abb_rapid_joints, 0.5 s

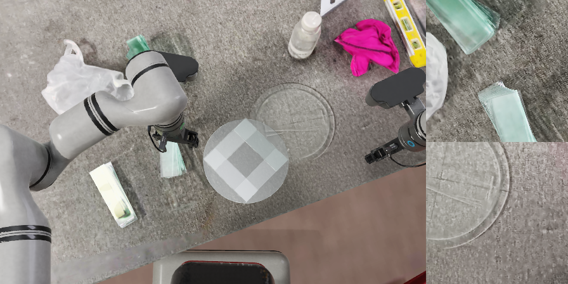R joints 38 66 -105 -84 -104 -100 181, 327 -341 73, 0 0 -100, 42 -91 0, 47. L joints -76 -90 121 72 103 100 -229, 349 95 77, -1 1 -100, -18 -98 -1, 51. Camera 157 -1 880, 23 2 -97, 1 -100 -2
T_ROB_R: MoveAbsJ [38.0,66.1,-104.7,-83.8,-103.6,-100.4,181.1], vmax, fine, tool0;
T_ROB_R: g_MoveTo 47.2;
T_ROB_L: MoveAbsJ [-76.1,-90.3,121.3,72.1,103.4,99.9,-229.2], vmax, fine, tool0;
T_ROB_L: g_MoveTo 51.4;

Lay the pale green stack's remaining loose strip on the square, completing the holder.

T_ROB_L: MoveAbsJ [-71.8,-89.4,117.9,75.9,105.9,102.3,-236.3], vmax, fine, tool0;
T_ROB_L: g_MoveTo 51.7;
